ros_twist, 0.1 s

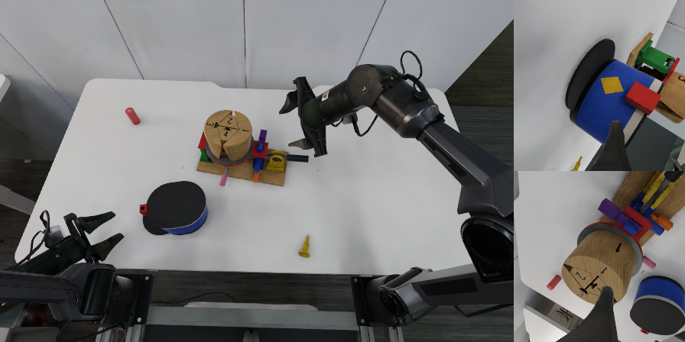R 341 -83 278, 26 46 -85, -87 -28 -41, 71. L 151 355 107, 67 -61 -43, 58 7 81, 63. Camera -12 3 765, 44 -2 -90, 0 -100 2

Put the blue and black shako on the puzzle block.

right_twist: {linear: {x: 0.000, y: 0.000, z: 0.000}, angular: {x: 0.00, y: 0.00, z: 0.00}}
right_gripper: {position: 0.071}
left_twist: {linear: {x: -0.002, y: -0.026, z: 0.005}, angular: {x: 0.00, y: -0.06, z: 0.01}}
left_gripper: {position: 0.063}
